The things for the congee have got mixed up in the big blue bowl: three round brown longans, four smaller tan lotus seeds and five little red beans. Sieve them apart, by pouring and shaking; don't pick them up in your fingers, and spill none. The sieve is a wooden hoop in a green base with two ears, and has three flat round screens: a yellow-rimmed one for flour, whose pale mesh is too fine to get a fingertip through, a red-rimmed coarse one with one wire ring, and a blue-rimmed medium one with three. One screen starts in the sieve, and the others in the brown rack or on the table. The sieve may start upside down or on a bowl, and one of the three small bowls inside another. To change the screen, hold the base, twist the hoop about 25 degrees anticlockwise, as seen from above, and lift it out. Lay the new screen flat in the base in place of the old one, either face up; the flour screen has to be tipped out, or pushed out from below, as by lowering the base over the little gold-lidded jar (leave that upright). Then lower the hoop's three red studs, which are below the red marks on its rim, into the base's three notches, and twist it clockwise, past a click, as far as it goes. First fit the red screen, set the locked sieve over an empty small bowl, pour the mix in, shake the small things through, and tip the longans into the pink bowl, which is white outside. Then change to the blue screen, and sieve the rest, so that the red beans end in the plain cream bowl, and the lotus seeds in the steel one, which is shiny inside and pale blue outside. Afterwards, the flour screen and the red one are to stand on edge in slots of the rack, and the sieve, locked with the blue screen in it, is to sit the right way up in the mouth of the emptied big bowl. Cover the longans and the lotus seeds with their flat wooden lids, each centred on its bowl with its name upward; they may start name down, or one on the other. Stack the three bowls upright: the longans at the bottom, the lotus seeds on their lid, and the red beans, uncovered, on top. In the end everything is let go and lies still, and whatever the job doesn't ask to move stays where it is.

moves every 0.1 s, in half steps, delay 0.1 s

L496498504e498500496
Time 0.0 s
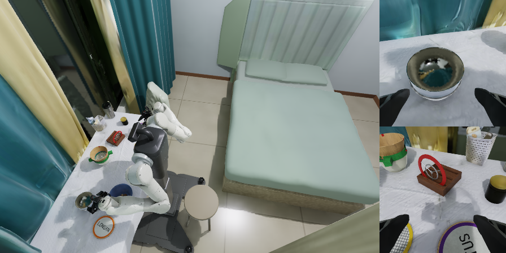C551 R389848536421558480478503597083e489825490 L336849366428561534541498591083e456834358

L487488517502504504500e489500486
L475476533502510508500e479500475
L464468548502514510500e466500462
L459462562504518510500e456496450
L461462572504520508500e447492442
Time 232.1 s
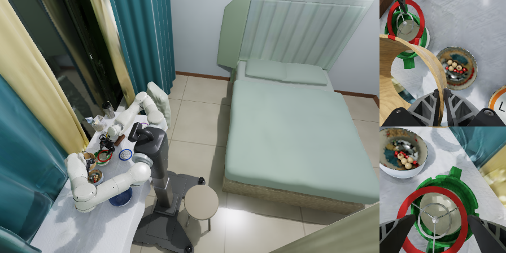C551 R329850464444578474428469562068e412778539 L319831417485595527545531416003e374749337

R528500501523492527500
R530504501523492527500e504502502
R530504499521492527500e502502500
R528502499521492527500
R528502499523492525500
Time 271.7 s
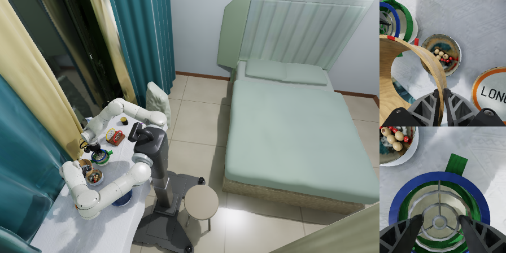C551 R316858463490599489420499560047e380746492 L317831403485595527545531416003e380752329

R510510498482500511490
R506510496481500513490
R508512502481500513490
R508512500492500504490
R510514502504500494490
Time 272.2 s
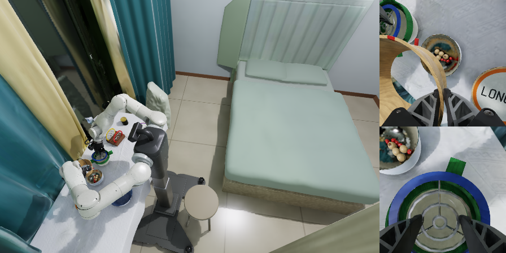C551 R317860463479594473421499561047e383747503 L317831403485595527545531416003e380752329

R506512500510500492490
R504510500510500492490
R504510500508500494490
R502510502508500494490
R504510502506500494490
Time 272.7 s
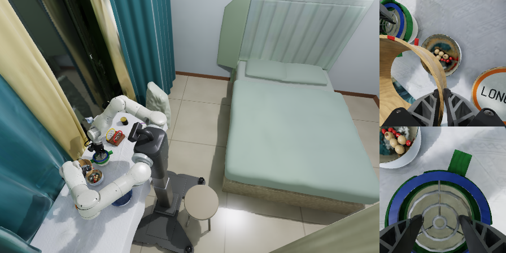C551 R318862463484597480421500561047e381748500 L317831403485595527545531416003e380752329

R502508502506500494490
R502510502508500494490
R502510500510500494490
R504510500510500492490
R502510500510500492490
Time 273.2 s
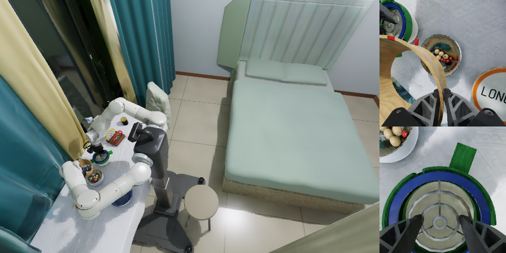C551 R318864463489598486420500561047e379749495 L317831403485595527545531416003e380752329

R500512500510500492490
R502510500508500494490
R502506502
R502504502
R504504502
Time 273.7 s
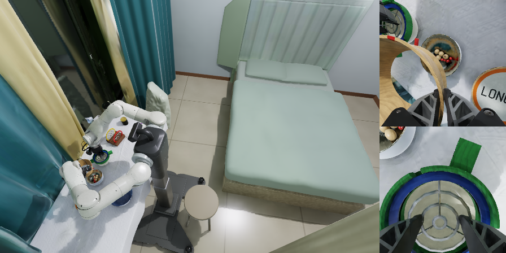C551 R318865463493599492421500561047e378751490 L317831403485595527545531416003e380752329

R504504500
R504502500
R504502500
R504502500
R504504500
R504504500
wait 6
R500500500500500500514
R500500500500500500507
R500500500500500500506
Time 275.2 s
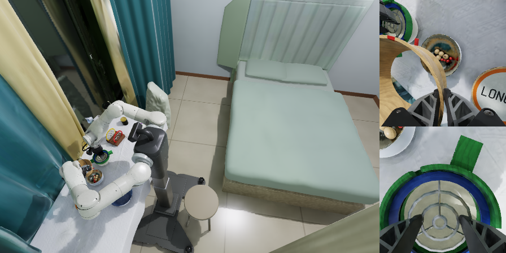C551 R318866463494600492421500561051e377751490 L317831403485595527545531416003e380752329

hold
hold
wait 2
R504488502498502502500
R506476504
R504468506494504504500
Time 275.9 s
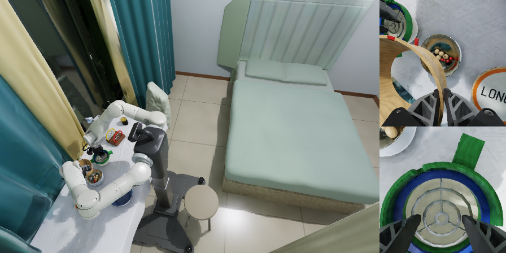C551 R319865463494599492421500561054e378750491 L317831403485595527545531416003e380752329

R504468504494504506500
R506468506494504506500
R506470502494502504500
R510480508490506508500
R519490511487508515500
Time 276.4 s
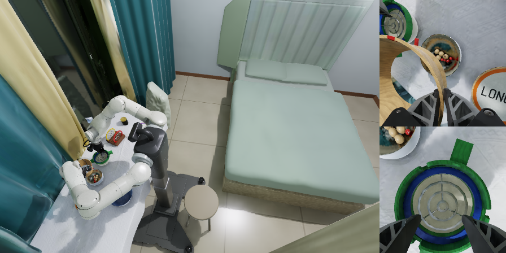C551 R321858465489599488423499564054e382744497 L317831403485595527545531416003e380752329

R527496515487510515500
R525496511488508511500
R523498513488508511500
R523496515487508515500
R527498517485510515500
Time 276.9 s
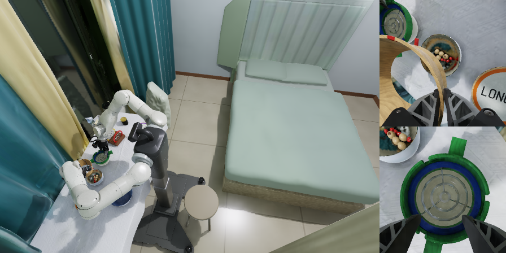C551 R326857468475594479428497569054e389741509 L317831403485595527545531416003e380752329

R525498513489508513500
R525498515488508511500
R523496515487508513500
R525498517487510513500
R525498513489510513500e538514546
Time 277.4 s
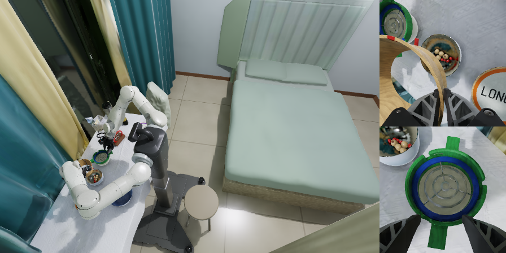C551 R331857471462588470434496575054e397741521 L317831403485595527545531416003e380752329

R521498513488508511500e536516542
R519498511488506509500
R517500511490506508500
R514498509492506508500
R514498509492506508500
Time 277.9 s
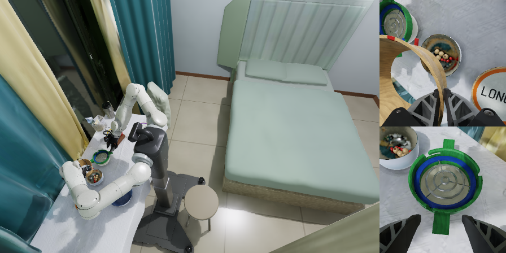C551 R336856474453581465438497579054e405744530 L317831403485595527545531416003e380752329

R512498509492506508500
R510500508494504504500
R508498506496504504500
R506496506494504506500
R508498506494504504500
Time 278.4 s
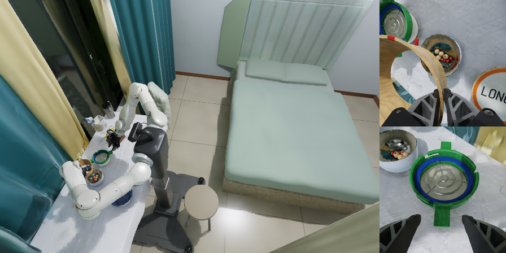C551 R338856475447576463441498581054e409746533 L317831403485595527545531416003e380752329

R506500508496504504500
R504498506496504504500
R506498506496504502500
R506498506496502504500
R506498506496502504500
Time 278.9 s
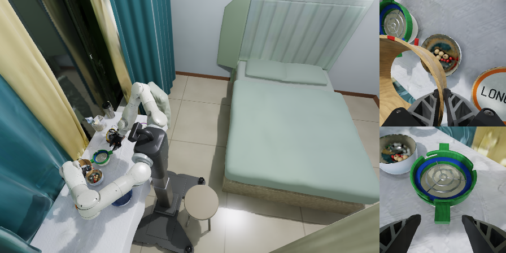C551 R340856476443573462443499582054e412748536 L317831403485595527545531416003e380752329

R506500506496504504500
R504498506496504504500
R506500506496502504500
R506500506496502504500
R506500506496504502500
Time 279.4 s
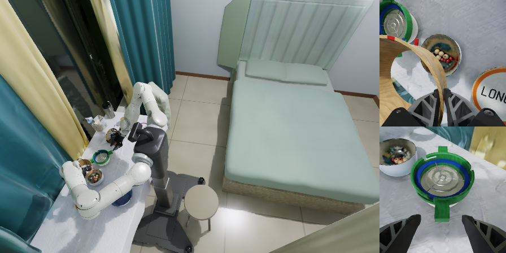C551 R341856477440570461445499583054e415749538 L317831403485595527545531416003e380752329

R506498504496504502500
R502498504
hold
hold
hold
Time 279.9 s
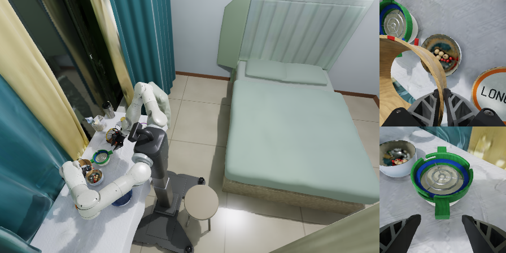C551 R343856478439569461446500584054e416750539 L317831403485595527545531416003e380751329

R494504498500500500492 L503504512
R490510496500500500492 L503508522
R488514493500500500495 L507510530
R486516493 L507510532
R486516493 L507510532
R488514495 L507510532
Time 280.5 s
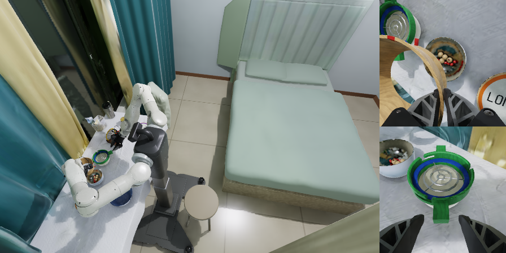C551 R340858477439569461446500584046e412752537 L317833408485595527545531416003e377751332

R488514495 L509510532
R490510494 L507506522
R490510492 L507506522
R488512493 L505508526
R488514491 L507510532
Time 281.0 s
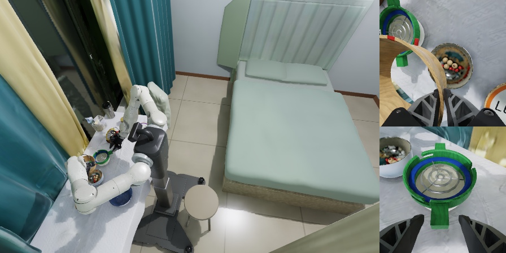C551 R337861475439569461446500584046e408754535 L319835414485595527545531416003e374751335

R488514491 L507510530
R488514491 L507510530
R486514493 L507510530
R486514491 L505510532
R492510492 L503506520
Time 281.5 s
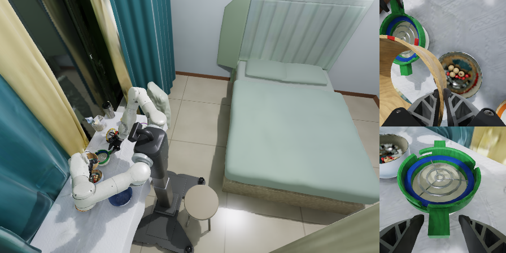C551 R334865474439569461446500584046e404756533 L320838421485595527545530416003e371751340

R496504496 L503506520
L503506526
L507508532
L505510530
L505510530
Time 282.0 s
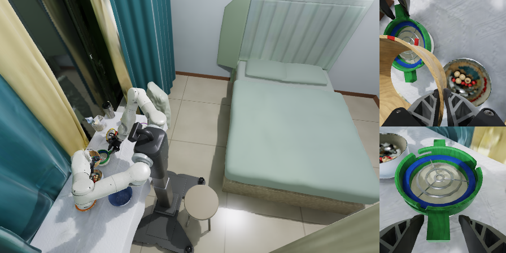C551 R333866473439569461446500584046e403757533 L321840427485595527545531416003e368751344

L505510530
L505508530
L503506520
L503506520
L503508524
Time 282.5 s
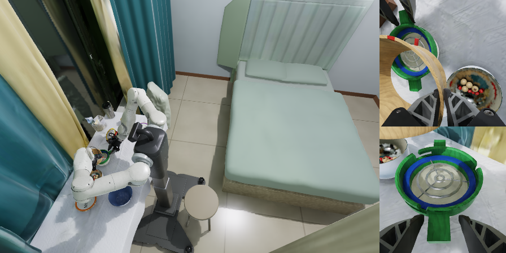C551 R333866473439569461446500584046e403757533 L322842433485595527545530416003e366752349

L507510532
L505510530
L505508530
L503508528502498500498
L503508526
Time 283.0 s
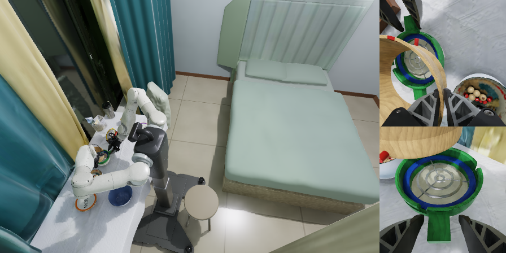C551 R333866473439569461446500584046e403757533 L324844439485595527545531416003e363753354

L505508520
L505508518e495496520
L503510516e495498518
L500512510
L500512510
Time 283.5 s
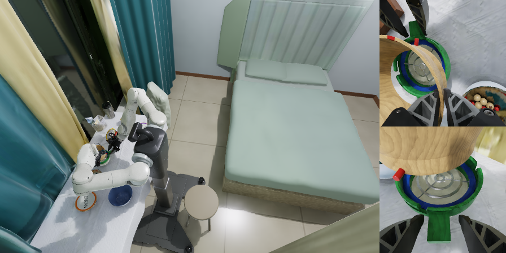C551 R333866473439569461446500584046e403757533 L325847444485595527546531417003e362754358

L500510510
L500510510
L500508508
L502508508
L500508508
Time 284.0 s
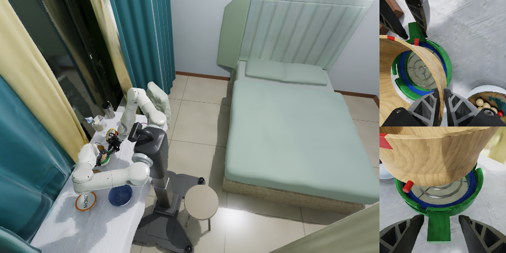C551 R333866473439569461446500584046e403757533 L325849446485595527546531417003e361755360

L500508508
L500506506
L500504506
L500506506
L500506506
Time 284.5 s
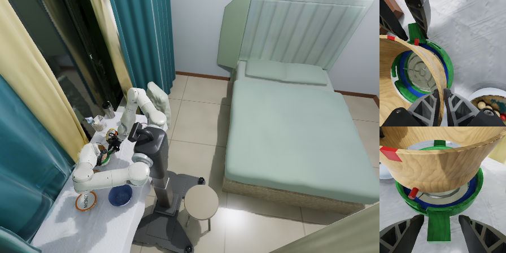C551 R333866473439569461446500584046e403757533 L325851447485595527546531417003e361756362

L500506506
L500506506
L500506506
L500506506
L500506508
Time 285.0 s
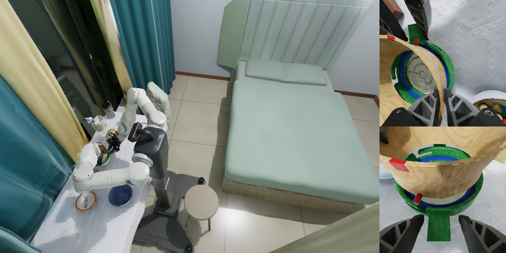C551 R333866473439569461446500584046e403757533 L325852448485595527546531417003e360757363

L500504506
hold
hold
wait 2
R500500500500498500460
R500500500500498500460
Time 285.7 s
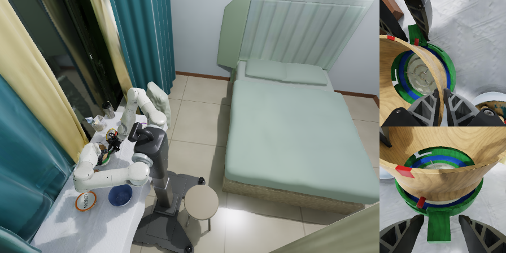C551 R333866473439569461446500584039e403757533 L325853449485595527546531417003e360757363

R500500502500500500469
R500500502500500500477
R500500502500500500477
R500500502500500500477
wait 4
L500508496508500502498
L500516492518502503498
L505524488512502501498
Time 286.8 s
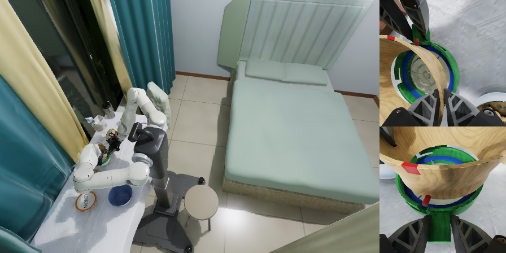C551 R333866473439568460445500584024e403757533 L324853449483593532545536418003e360758362

L510526492
L508518498
L506514494
L506510498490494494498
L506508502482490491498
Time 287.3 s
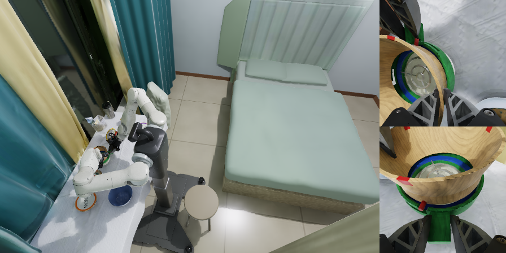C551 R333866473439568460445500584024e403757533 L325857448483593534545538419003e360761359

L502510500488502495498
L498514494496514496497
L496514492500514498497
L500510496498500500497
L506506500498488500498
